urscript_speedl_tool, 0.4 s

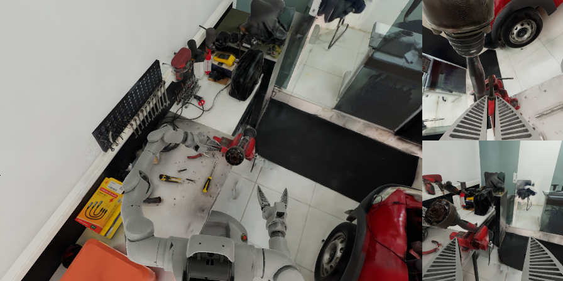R 314 1173 422, 10 35 93, 99 -1 -10, 119. L 71 1295 713, 77 62 12, -46 69 -56, 11. Camera 1562, 2 86 50, 100 -2 0

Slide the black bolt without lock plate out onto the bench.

speedl(in_tool([0.000, 0.000, 0.000, 0.00, 0.00, 0.00]), a=5) # right
rq_move(2) # right
speedl(in_tool([-0.059, 0.082, 0.001, -0.24, -0.22, 0.26]), a=5) # left
rq_move(255) # left
